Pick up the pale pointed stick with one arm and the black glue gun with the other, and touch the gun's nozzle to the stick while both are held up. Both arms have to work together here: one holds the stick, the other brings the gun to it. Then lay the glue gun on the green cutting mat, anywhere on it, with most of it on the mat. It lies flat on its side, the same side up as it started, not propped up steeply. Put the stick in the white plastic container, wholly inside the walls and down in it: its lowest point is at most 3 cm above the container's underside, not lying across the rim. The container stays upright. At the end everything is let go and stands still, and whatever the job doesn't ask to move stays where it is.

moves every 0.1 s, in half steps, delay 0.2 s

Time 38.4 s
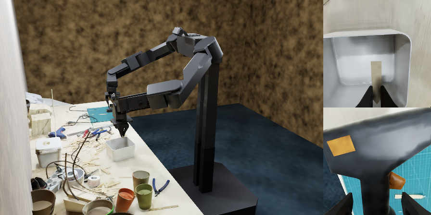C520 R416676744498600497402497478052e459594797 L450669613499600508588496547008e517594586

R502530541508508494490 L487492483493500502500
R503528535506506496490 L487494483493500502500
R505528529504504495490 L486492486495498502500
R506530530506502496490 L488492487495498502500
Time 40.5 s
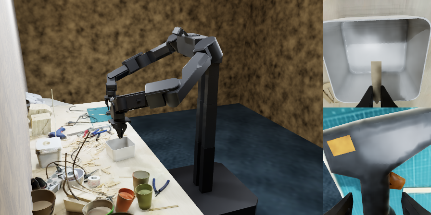C520 R414684754499600500401499483052e460596797 L448669607499600499588501548008e514593587

R503530499 L516582502502498494500
R502526505 L523586506503498492500
R501520504 L521580505503498492500
R499514502 L520566503502498494500
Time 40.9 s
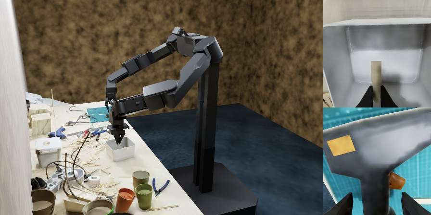C520 R415690753500600499401500483052e460599794 L445680606497600499587503549008e511596591

R500512500 L518556502
R499510502 L520546505
R499508502 L520540505
R499506502502500501529 L519530507501500496517
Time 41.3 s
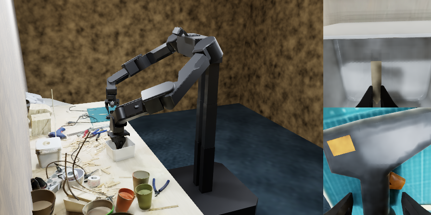C520 R415691753500600499401500484052e459599793 L446687606497600499587503549008e509598594

R499506502502500501529 L520524505502500494517
R501506503502500501526 L519520507501500496511
R501504503501500498508 L517520506
R503504503 L516518510
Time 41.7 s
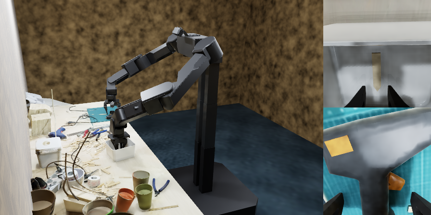C520 R414692753499600499401499484074e459600793 L446689606498600499587502549023e508599595

L518518509
L514514507
R500480500 L507484505
R500460500 L501456504
